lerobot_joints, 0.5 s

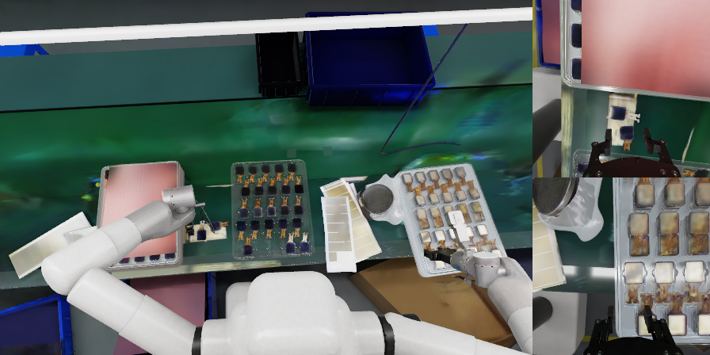R joints 41 121 -84 -115 87 25 11, 227 -519 110, 37 4 -93, 7 -100 -1, 43. L joints -125 50 144 -109 136 -48 48, 363 295 123, -1 9 -100, 98 18 1, 46. Camera 48 57 1271, 38 -2 -93, -5 -100 0
{"right_j1.pos": 41.4, "right_j2.pos": 121.2, "right_j3.pos": -83.7, "right_j4.pos": -115.1, "right_j5.pos": 87.3, "right_j6.pos": 24.8, "right_j7.pos": 11.0, "right_grip.pos": 61, "left_j1.pos": -125.4, "left_j2.pos": 50.2, "left_j3.pos": 144.2, "left_j4.pos": -108.6, "left_j5.pos": 135.8, "left_j6.pos": -48.2, "left_j7.pos": 48.5, "left_grip.pos": 66}

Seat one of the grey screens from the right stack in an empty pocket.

{"right_j1.pos": 39.6, "right_j2.pos": 122.2, "right_j3.pos": -89.0, "right_j4.pos": -109.7, "right_j5.pos": 82.4, "right_j6.pos": 18.8, "right_j7.pos": 17.1, "right_grip.pos": 60, "left_j1.pos": -124.2, "left_j2.pos": 51.2, "left_j3.pos": 142.6, "left_j4.pos": -108.6, "left_j5.pos": 136.9, "left_j6.pos": -48.9, "left_j7.pos": 49.3, "left_grip.pos": 66}
